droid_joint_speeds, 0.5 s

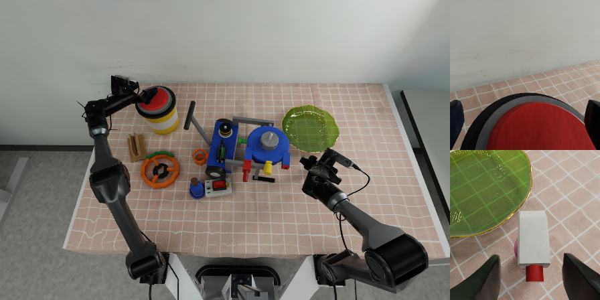R joints 26 82 -43 -59 46 101, 331 -296 129, 58 -41 -71, -59 -81 -1, 50. L joints 25 138 -129 -73 59 71, 622 373 216, 77 -54 -34, -49 -84 22, 100. Camera -42 36 947, 47 2 -88, 1 -100 -2

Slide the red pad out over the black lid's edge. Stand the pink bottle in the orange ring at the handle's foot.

[0.00, 0.00, 0.00, 0.00, 0.00, 0.00, 0.51, 0.00, -0.01, 0.06, -0.03, -0.03, 0.05, 0.01]
